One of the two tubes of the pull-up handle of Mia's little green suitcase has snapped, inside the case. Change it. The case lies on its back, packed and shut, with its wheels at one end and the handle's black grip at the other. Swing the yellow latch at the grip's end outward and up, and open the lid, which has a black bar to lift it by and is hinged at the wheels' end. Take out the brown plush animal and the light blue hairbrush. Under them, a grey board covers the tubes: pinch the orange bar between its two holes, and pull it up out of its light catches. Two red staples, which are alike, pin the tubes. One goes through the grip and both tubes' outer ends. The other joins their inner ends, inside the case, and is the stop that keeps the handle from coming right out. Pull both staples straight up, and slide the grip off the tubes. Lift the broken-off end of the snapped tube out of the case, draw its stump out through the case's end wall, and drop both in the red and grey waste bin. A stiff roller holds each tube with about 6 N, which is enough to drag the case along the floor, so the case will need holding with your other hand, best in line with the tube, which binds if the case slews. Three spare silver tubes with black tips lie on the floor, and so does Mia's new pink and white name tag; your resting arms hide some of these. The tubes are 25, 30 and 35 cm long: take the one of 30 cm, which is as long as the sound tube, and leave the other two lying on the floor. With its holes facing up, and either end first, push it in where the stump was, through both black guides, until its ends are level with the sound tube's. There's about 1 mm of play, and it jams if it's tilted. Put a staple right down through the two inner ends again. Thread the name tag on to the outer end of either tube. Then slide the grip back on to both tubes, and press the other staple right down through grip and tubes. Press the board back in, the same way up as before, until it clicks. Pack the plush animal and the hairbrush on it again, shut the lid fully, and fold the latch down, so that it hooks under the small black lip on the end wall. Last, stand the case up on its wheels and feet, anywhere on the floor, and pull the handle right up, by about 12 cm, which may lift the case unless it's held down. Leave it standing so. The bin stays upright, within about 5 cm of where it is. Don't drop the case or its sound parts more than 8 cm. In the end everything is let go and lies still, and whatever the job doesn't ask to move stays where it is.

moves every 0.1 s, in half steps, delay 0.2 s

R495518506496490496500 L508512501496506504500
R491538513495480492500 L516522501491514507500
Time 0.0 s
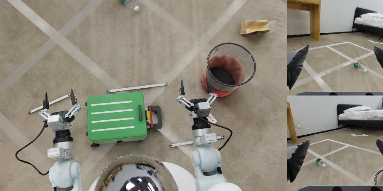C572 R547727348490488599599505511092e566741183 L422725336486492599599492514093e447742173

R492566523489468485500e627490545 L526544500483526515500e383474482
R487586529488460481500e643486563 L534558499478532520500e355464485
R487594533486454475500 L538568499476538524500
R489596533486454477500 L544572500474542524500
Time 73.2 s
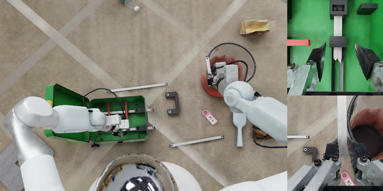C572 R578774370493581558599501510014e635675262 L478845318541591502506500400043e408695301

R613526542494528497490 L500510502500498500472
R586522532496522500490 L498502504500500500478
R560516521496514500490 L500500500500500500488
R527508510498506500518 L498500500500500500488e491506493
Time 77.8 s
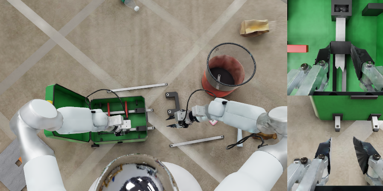C572 R528829323429571494492500600031e614699290 L480849319541591503507500400028e410700300

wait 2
R476526498
R450554494
R421582483
R415594485
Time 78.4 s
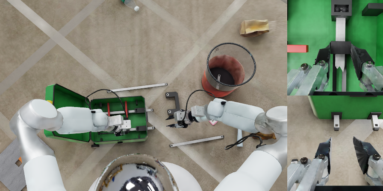C572 R525832323429571495492500600031e612702291 L480849319541591503507500400028e410700300

R433578488
R456556496
R473540506
R470534503
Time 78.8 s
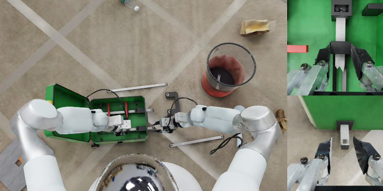C572 R510847319429570494492500600031e599715295 L480849319541591503507500400028e410700300

R482520500500502498469
R494508501500502498469
R502502504500502500478
R502500500500500500487
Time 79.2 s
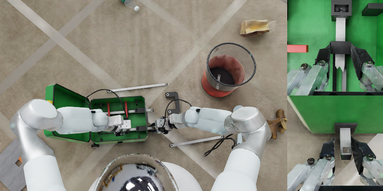C572 R505852319430571494492500600018e594719296 L480849319541591503507500400028e410700300

R502500500500500500487
R502500500500500500487
R508498501
R516496501
R530496503
R540498503 L494502501
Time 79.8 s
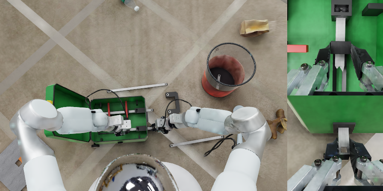C572 R506852320430571495493500600014e594719296 L480849319541591503507500400028e410700300

R548500504 L494502501
R554502505 L492502501
R558504505 L490502501
R560506505 L488504501
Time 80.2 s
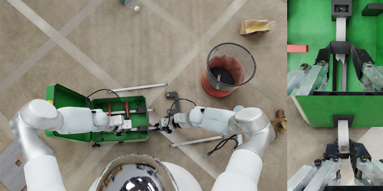C572 R511851320429570495493500600014e597718295 L481849319542591503506500400028e410700300

R564508506 L488504501
R566508506 L488504501
R570508506 L488504501
R572508504 L488504501
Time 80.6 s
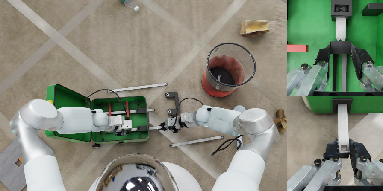C572 R519851321428569494492500600014e599717293 L481849319542591503506500400028e410700300

R586508506 L488504501
R598510507e529502472 L488504501
R606510507e529504468 L488504501
R598506507 L494500501
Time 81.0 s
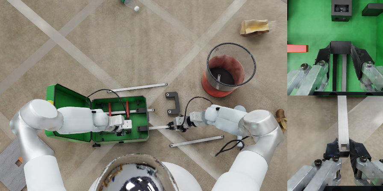C572 R531851321428570494492500600014e603716291 L481849319542591503506500400028e410700300

R570470506 L494500501
R553436509 L494500501
R527422508 L496500502
R508430503
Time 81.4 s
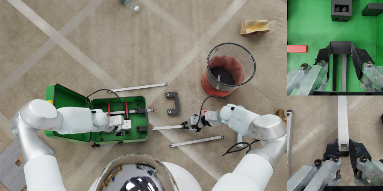C572 R548848322430571494493501600014e609714287 L480849319541591503507500400028e410700300

R496460498e528474482
R496484500e513494487
R496498500
hold
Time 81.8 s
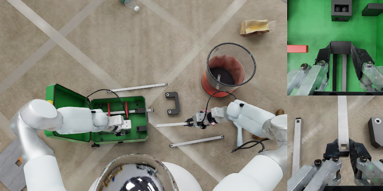C572 R551837323430571495493500600014e617705284 L480849319541591503507500400028e410700300

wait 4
R508478503500510500490
R516454505500520500490
R525412514502536500490
R525384518502546500490
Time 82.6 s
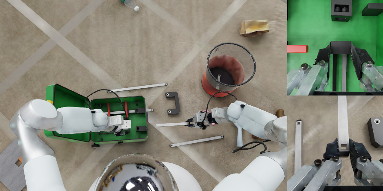C572 R552835323430571498497501600014e620702280 L480849319541591503507500400028e410700300

R525366516502550502490
R521362514502550504490
R521362516502552504490
R523362516502552504490
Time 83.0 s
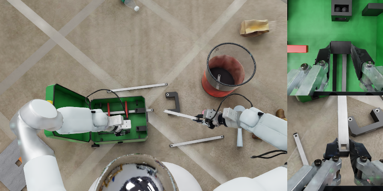C572 R561814327435573521530500595014e633685263 L480849319541591503507500400028e410700300

R523362516502550502490
R525366518502550502490
R529382531502550502490
R537400541502550500490
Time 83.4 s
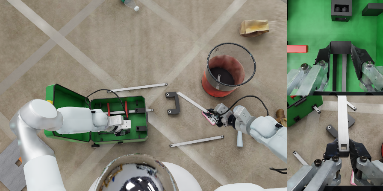C572 R569789331447573544564500577014e639671240 L480849319541591503507500400028e410700300

R545428560500550500490
R550450571500550500490
R563474588498550498490
R566490598498550500490
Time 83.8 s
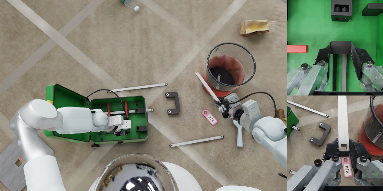C572 R580773340468574560588501547014e638666229 L480849319541591503507500400028e410700300

R571496607498552500490
R575500605496552498490
R568506596494548497490
R562510590490544497490
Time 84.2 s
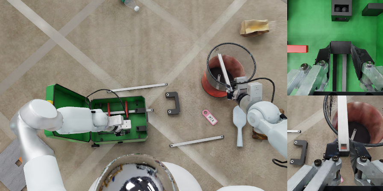C572 R594771359492576565599501511014e639670239 L480849319541591503507500400028e410700300

R539526560472526500490
R517532536457506504490
R512526521463502505490
R514518519474504502490
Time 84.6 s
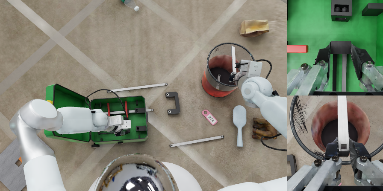C572 R603777371506586551599500488014e636675257 L480849319541591503507500400028e410700300

R509510511488502501490
R505500510
R504498504
hold
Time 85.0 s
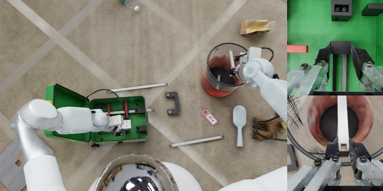C572 R604781373505593537599500487014e633677267 L480849319541591503507500400028e410700300

hold
hold
R500498502500500500519
R500498502500500500519
R500498500500500500516
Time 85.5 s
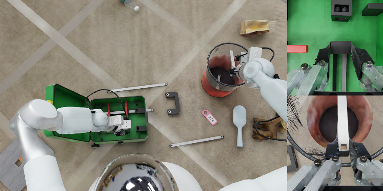C572 R605781373505593537599500486014e633677266 L480849319541591503507500400028e410700300

R500500500500500500506
hold
hold
hold
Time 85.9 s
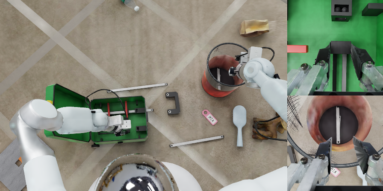C572 R605781373505593537599500486031e633677266 L480849319541591503507500400028e410700300

R474494496502486500500
R450488494504474500500
R419480489506462503500
R401476487508452503500
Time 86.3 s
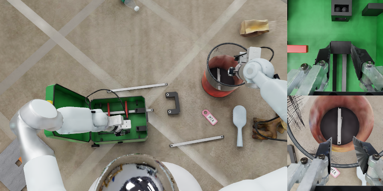C572 R602780374503592539600500492031e633677266 L480849319541591503507500400028e410700300

R395476483508448503500
R395478481508450503500
R410488474508450503500e502482498
R421496465508448503500e503480494
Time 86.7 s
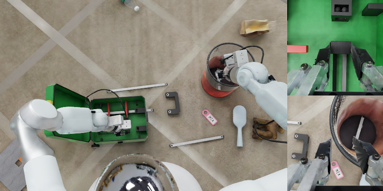C572 R583775372488590543597501526031e634676264 L480849319541591503507500400028e410700300

R444512451504450498500
R455522442500452496500
R472538427497452492500
R487550419493452487500
